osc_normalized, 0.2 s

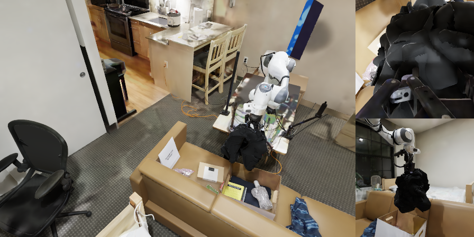R 474 1 696, -1 1 -100, 48 88 0, 52. Camera 1578 46 1680, -65 -36 -66, -48 87 0

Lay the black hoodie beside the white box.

[-0.005, -0.001, 0.007, 0.000, 0.000, 0.000, 0.72]
